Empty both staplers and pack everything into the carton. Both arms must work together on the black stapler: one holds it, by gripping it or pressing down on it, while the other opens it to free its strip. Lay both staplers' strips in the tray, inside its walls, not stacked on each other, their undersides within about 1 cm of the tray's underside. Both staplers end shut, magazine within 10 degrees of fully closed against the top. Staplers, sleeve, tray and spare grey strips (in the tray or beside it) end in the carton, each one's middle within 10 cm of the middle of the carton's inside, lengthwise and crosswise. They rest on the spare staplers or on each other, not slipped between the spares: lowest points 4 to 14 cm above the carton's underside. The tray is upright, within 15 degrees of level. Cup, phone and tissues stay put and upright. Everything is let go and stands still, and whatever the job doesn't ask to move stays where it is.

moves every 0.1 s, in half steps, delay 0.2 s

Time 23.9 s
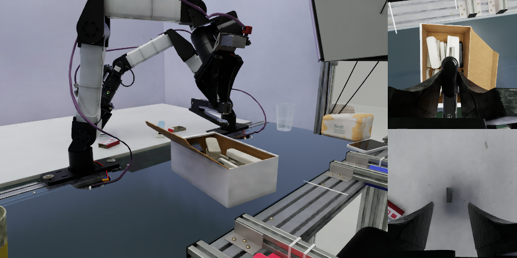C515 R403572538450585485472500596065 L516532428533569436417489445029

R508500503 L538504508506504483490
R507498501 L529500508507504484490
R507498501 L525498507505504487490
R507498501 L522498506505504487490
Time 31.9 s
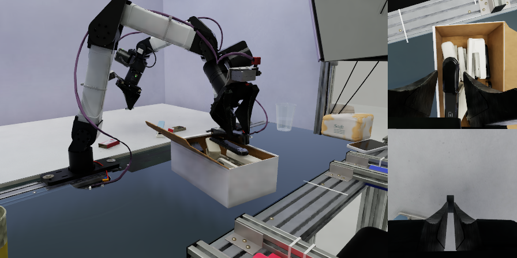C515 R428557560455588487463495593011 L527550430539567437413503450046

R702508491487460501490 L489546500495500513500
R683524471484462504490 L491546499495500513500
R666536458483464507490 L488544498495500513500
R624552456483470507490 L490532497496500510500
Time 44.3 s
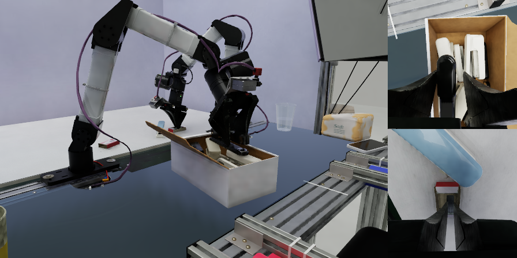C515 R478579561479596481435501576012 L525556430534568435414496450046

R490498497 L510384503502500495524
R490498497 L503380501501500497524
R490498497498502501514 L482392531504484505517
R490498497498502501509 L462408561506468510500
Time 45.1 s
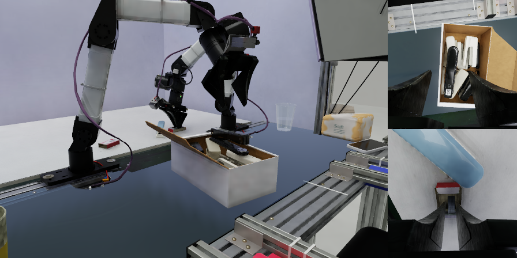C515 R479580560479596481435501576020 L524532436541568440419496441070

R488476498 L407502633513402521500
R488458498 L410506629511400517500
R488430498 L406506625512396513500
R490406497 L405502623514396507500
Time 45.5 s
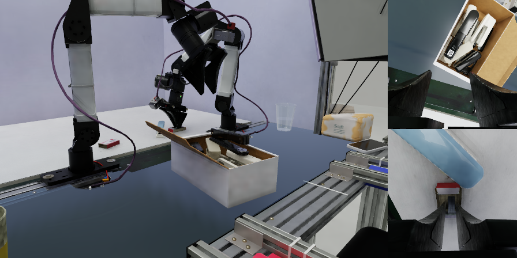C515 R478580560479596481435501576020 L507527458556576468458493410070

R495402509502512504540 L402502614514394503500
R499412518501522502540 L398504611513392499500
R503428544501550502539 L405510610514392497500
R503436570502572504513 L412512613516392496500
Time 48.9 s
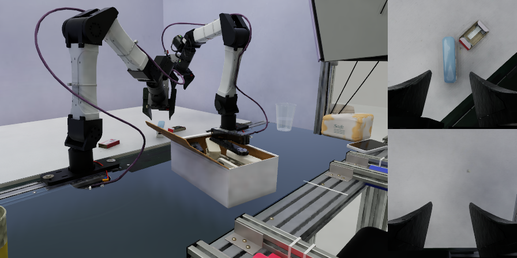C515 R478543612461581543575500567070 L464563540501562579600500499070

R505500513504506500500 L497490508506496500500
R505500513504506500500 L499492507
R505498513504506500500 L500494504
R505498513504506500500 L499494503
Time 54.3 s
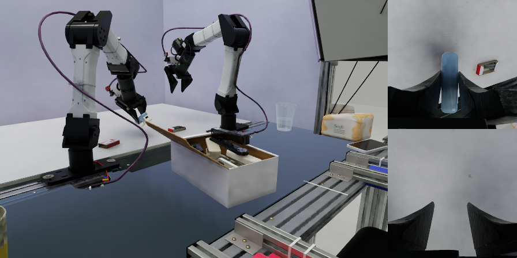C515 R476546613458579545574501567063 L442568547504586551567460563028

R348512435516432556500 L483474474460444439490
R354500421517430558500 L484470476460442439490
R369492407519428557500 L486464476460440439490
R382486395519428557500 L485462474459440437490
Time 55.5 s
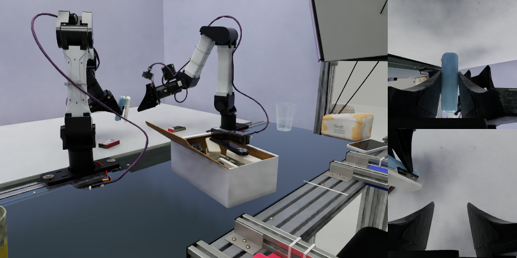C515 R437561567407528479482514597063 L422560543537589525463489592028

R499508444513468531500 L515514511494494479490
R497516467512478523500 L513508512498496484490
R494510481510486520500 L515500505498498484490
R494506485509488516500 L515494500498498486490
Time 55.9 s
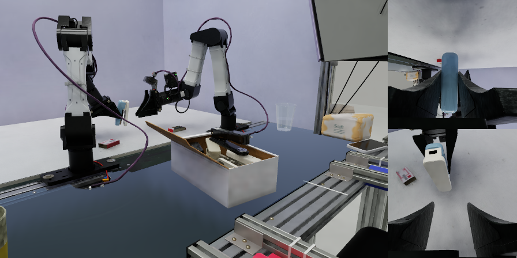C515 R438563556409518462463508592063 L421565544541588523456498590028

R497500486507490512500 L516490498497498486490
R497496486506490510500 L516490496496500484490
R498496486505492507500 L517490493494500485490
R499500487504492505500 L519490492494500485490
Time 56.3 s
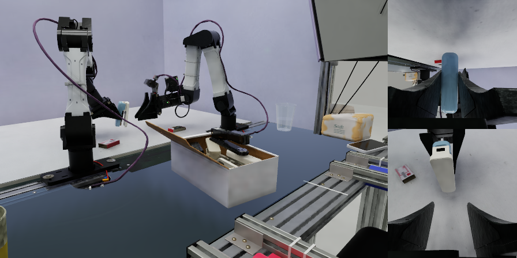C515 R438566555410514460460504591063 L421566545541588524455497589028

R499504487503492503500 L517488493496500484490
R499504487503492503500 L517486493496500484490
R499504487503492503500 L517486493496500484490
R499504487503494503500 L517486493497500486490
R499504487503494503500 L517486493497500486490
R499506487503494501500 L517486493497500486490
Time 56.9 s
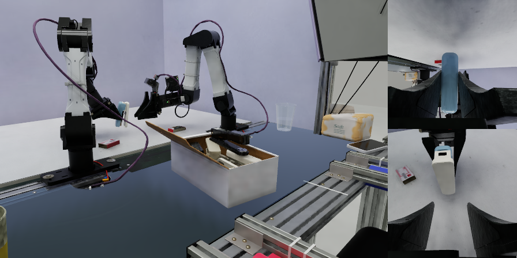C515 R437565555410513459459502591063 L421566545542588524455497589028

R499506487503494501500 L517486493497500486490
R499506487503494501500 L517486493497500486490
R499506487503494501500 L514488492495500487490
R499506487503494501500 L512490493495500489490
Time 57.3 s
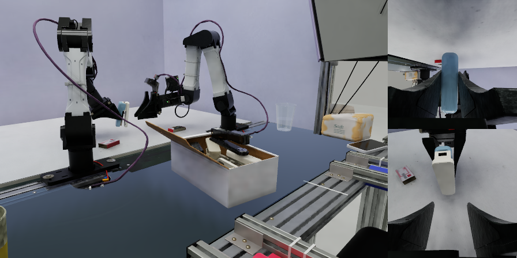C515 R437565555410512459459502591063 L421566545543587524455498589028

R499506487503494501500 L507494495495500493490
R499506487503494501500 L503496497
R500506489503494501500 L502496499
R501504493 L500496500
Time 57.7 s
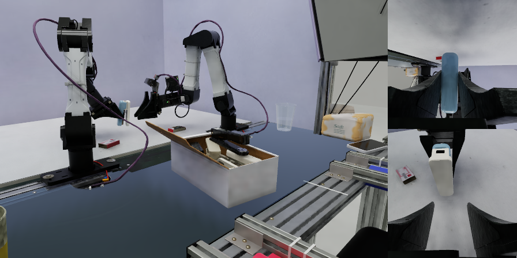C515 R437565554410512459459502591063 L423565545546586523455500589028

R500500496 L500496500
L500496500
L501496502
L501496502
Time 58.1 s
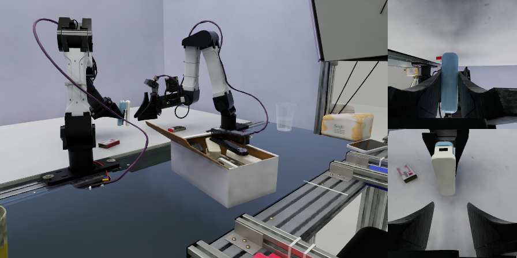C515 R438566554410513457457501590063 L423565545546586523455500589028

L501496502
L501496502
L501496502
R490508491 L501496502
R482516482 L499494503
R468522474 L500496500
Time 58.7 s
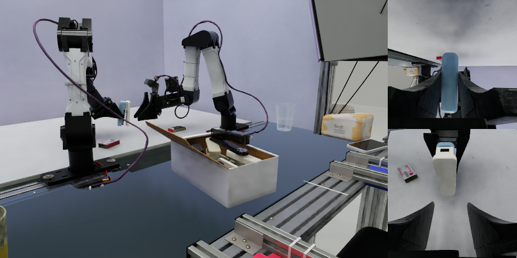C515 R438566553411512457456501590063 L423565545547586522455501589028

R453518476
R442500489502508506500
R436490498501510508500
R444484506500512506500
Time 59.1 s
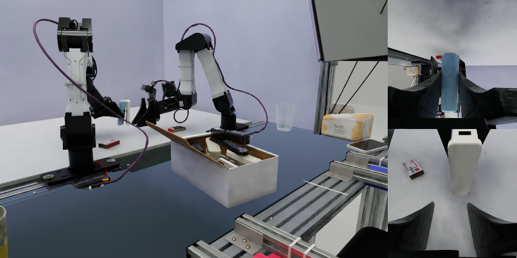C515 R436572546414515452452503587063 L423565545547585522455501589028

R454488508500512504500
R468490511499510503500
R476492514496510502500
R480494515496510502460
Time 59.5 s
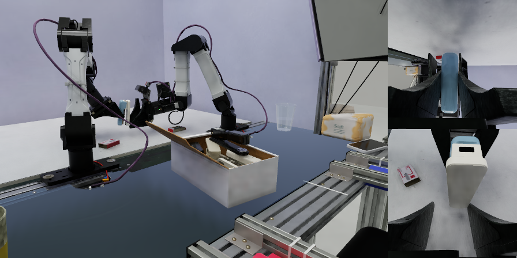C515 R430571544413513453452500588063 L423565545547585522455501589028

R482492514496508502460
R484488513496508502460
R487488505496504502470 L495500509505500502490
R487488505496504502470 L495500509505500502490
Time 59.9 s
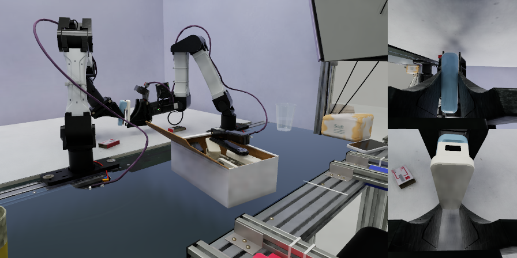C515 R429572545411514456455499589031 L424565543548585520455505589028

R487488505496504502470 L495500509505500502490
R487492505497504499490 L486502503498500516490
R487494505500504496490 L476502499492500529490
R487498505501502493490 L468502496485500543490
R489500505503502490490 L462502492480500551490
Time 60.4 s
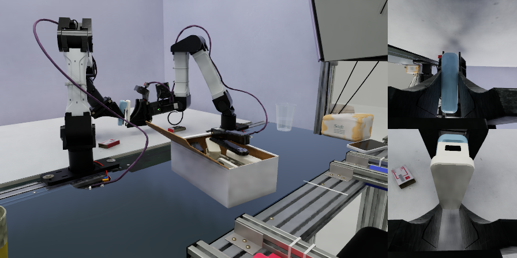C515 R429572545412514456455500589031 L423565543548586520455505589028

R493500503502502488490 L459500489478500557490
R494502502504504488490 L462500485476498557490
R494504500503504486490 L462498485476498557490
R494506500503504486490 L462498485474498558490
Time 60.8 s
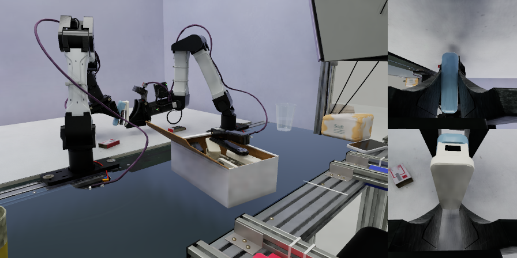C515 R428573546412517456455499589031 L420565543534593513455504589028

R492508501503502486490 L462498487474498558490
R493512503503502486490 L462502487474498558490
R491510499509502475490 L461504484478498548490
R490506497514502464490 L458504481485498538490
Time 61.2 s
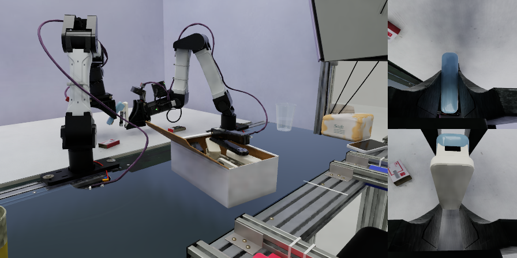C515 R428574546412521457455499589031 L416564541511599502455503589028

R490500497519504458490 L455504479489500531490
R491498499522504454490 L456506483492500527490
R491494499522502454490 L458506482493500525490
R493492499524502453490 L460506482492502523490
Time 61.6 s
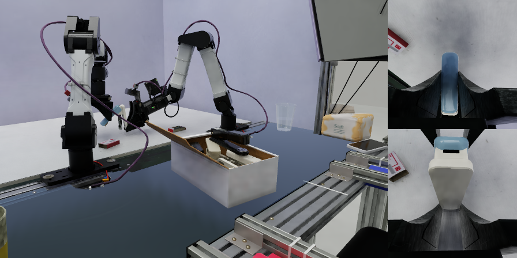C515 R427576545417538459455500589031 L411565538492599493454503589028

R497490497524500453490 L462508481491502521490
R500488496523500452490 L466510479491502521490
R507490497518500465490 L479510487493502516490
R510490498512500478490 L493508492496502510490
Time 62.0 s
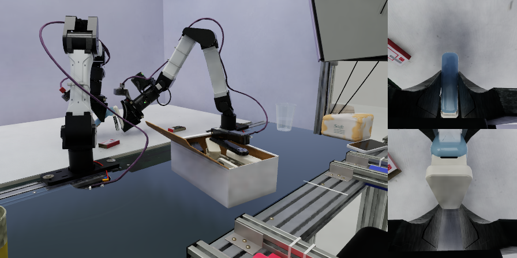C515 R424577545426557463456500590031 L405566536484598490454502589028

R506492498504500490490 L498506496499502507490
R504492498504500494490 L499506498498502505490
R506486500496500510490 L515500505507502491490
R509480501488500524490 L529496512514502475490
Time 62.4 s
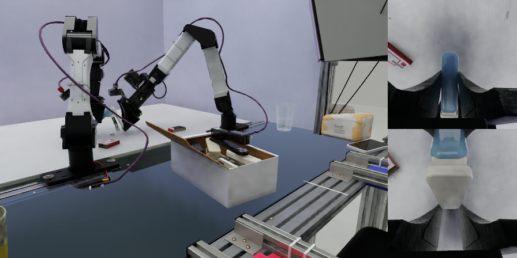C515 R425576545435569467456500590031 L402566534481597488454502589028

R512472502482500540490 L545490521521502461490
R507460501477498550490 L554480527528502452490
R497452499480496551490 L547474526531500453490
R492450497483496548490 L540472523529498456490
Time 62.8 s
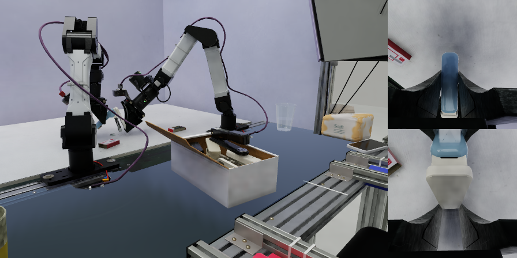C515 R427577545430562465457502590031 L407568536493599492455504589028

R490448496486496545490 L534470521528498458490
R490450497485496543490 L532472521527498461490
R493454499486494540490 L534476521527498461490
R493458499486494540490 L534478521527498461490
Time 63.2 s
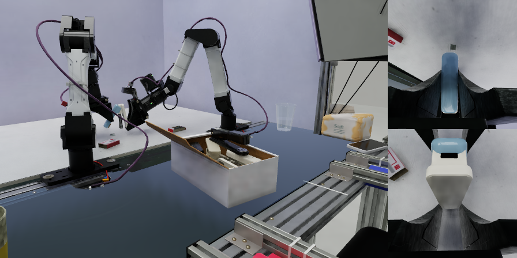C515 R428575545419545461458503591031 L414566539517599503456505590028

R493458499486494540490 L532478521526498463490
R493458499487496538490 L530478520523498467490
R495458498490496534490 L525476518521498472490
R496462500493496526490 L516478513517498482490
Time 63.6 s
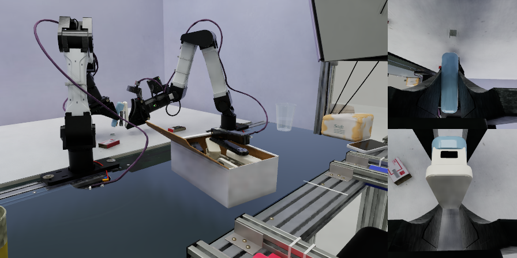C515 R428573546414531459458503591031 L419565542536592513455505589028

R497464499495496524490 L515480511516498485490
R497466499494496522490 L513482512514498486490
R499466498494496522490 L515484511515498483490
R499466498492496523490 L517484510515498483490
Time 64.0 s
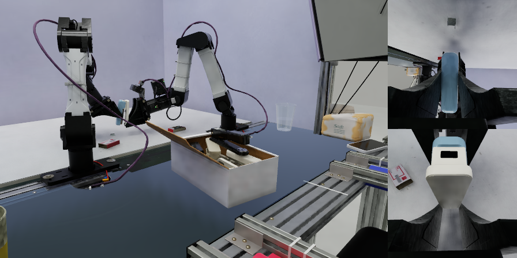C515 R427572546412522458458502591031 L422564544547586519456504589028

R501470497493496520490 L515486509512498487490
R501470497494496517490 L509486507509498490490
R502470499497496514490 L505486507509498494490
R502472499498496512490 L504488505507498497490
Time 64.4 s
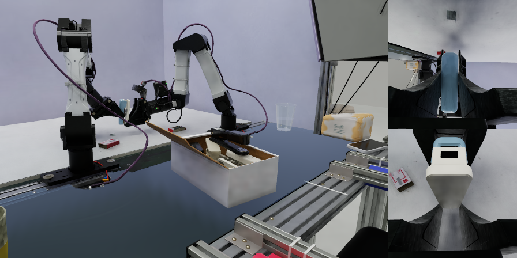C515 R427571546411516458458502591031 L424564545553582523455504589028

R501476497497496510490 L502490504
R501478497497496510490 L501492502
R501476497497496510490 L501492502
R501476497497496510490 L501492502
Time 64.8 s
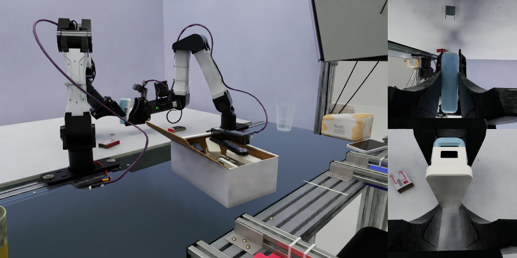C515 R427570546410514458458502591031 L425563545554580524455504589028

R501476497497496510490 L500492500
R501476497499496509490 L498492501
R501476497499496509490 L498492501
R501476497499496509490 L498492501
R501476497499496509490 L498492501
R501476497499496509490 L498492501
R501476497499496509490 L498490501
R501478497499496509490 L498492501
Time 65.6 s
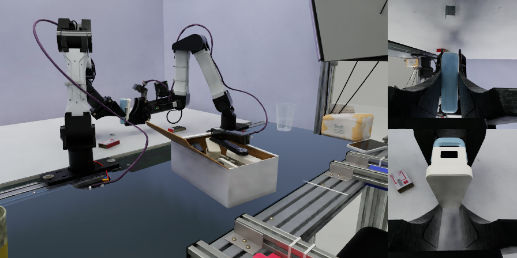C515 R427570546411514458457502590031 L425563545555580524455504589028

R501482497499498507490 L496496502
R502488499 L496502502
R504492498 L496504500
R503492497 L496506500
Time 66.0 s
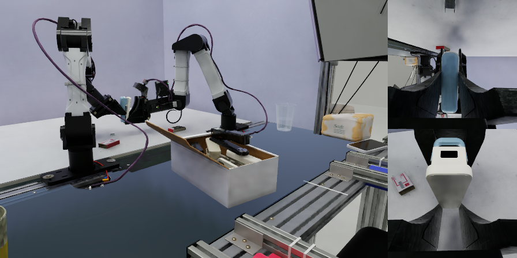C515 R427568546410511457457500590031 L425561545556579526455502589028

R501494497 L496506500
R501494497 L494506500
R501494497 L494506500
R501494497 L494506500
R501494497 L494506500
R501494497 L494506500
R501494497498498501525 L494506500
R501494497500498500525 L494506500
R501494497500498500524 L494506500
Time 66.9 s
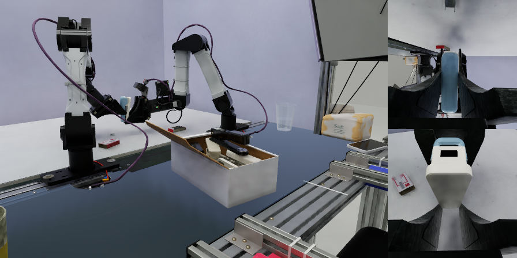C515 R427568546410511457457501590031 L426561546556579526455503589028

R500504504 L500502496
R499512509500506494500 L505500491
R497514510500506494500 L506500493
R499514509500506494500 L506500493
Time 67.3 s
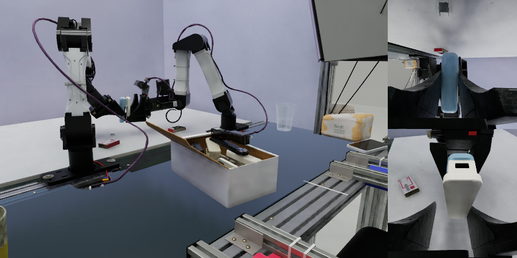C515 R427566544412507454453499588055 L424562546553580527454500589028

R513508516500506494500 L505500491
R524504522500506494500 L505500491
R549494534500506494500 L481486486489500511490
R562486540500506494500 L458474481482500525490
R563486539500504494500 L433446458475504545490
R557492535501504491500 L419422440472512559490
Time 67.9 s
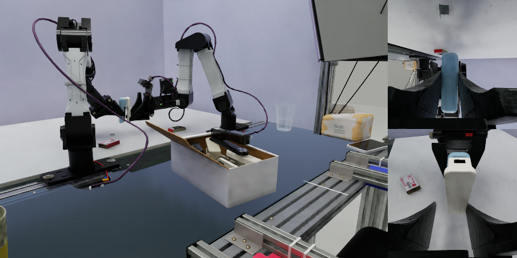C515 R431564546411507454454499589055 L424562546552581527454500589028

R537512522498502486500 L453420411476532562490
R522528511498502484500 L490422392479552560490
R487544510496504476511 L530432382485572554490
R462556513496508469511 L555438387490588549490
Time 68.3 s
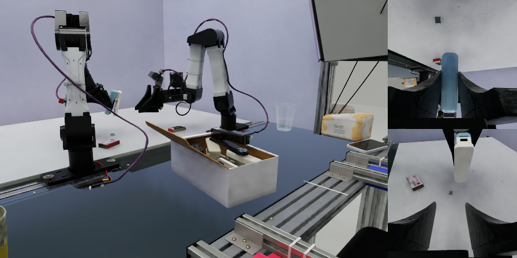C515 R440556551411503455454496589055 L411552543527594520457493590028

R431562517499512460508 L562442393493596546490
R407564521500516452500 L554442394495600545490
R405576515504518442500 L544446396497600545490
R413590514506520435500 L538452398497600545490
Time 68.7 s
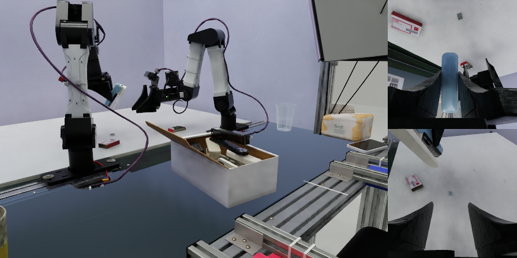C515 R434557552412508453453499588066 L419543529509599513495488599028

R432596508510520429500 L542460403498600544490
R445596503514520427500 L546470406498600542490
R464590497519518425500 L551480412497600540490
R475582493524514426500 L553484422501600539490
